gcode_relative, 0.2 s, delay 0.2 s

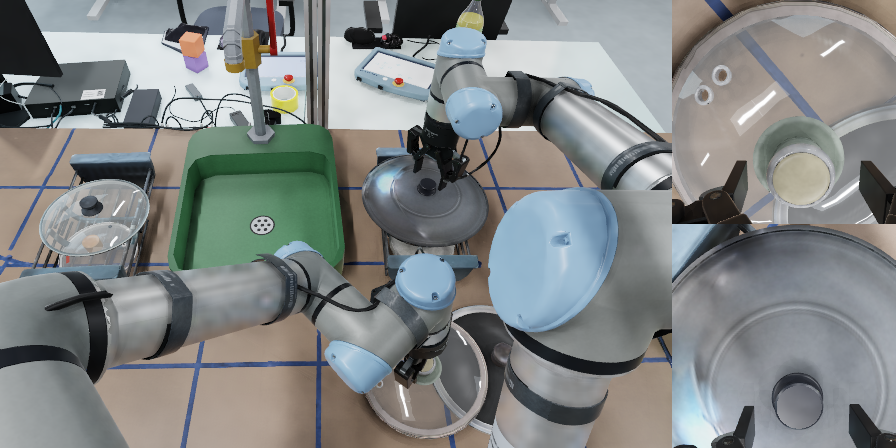R 656 -245 180, -2 -1 -100, -76 -65 3, 65. L 285 -194 81, 3 -17 -99, 76 -64 13, 75. Camera -11 -5 869, 62 -4 -79, -2 -100 3

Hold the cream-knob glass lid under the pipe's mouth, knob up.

T1 G91 G1 X0.1 Y0.0 Z2.0 A0.0 B0.0 C0.0 S65.4
T2 G91 G1 X0.0 Y-0.2 Z-0.2 A0.0 B0.0 C0.0 S8.4
